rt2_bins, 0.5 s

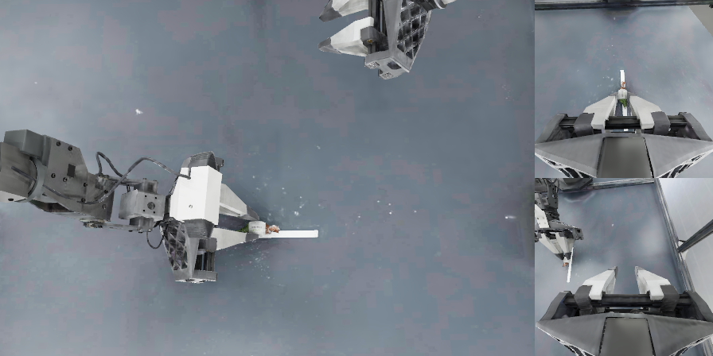R 226 -85 143, 6 76 -65, 100 -8 -1, 35. L 9 18 32, -4 -81 -58, -100 5 -1, 19. Camera -156 -4 795, 29 -1 -96, -2 -100 0

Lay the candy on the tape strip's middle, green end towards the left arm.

0 128 128 128 128 128 128 109 128 128 128 128 128 128 224
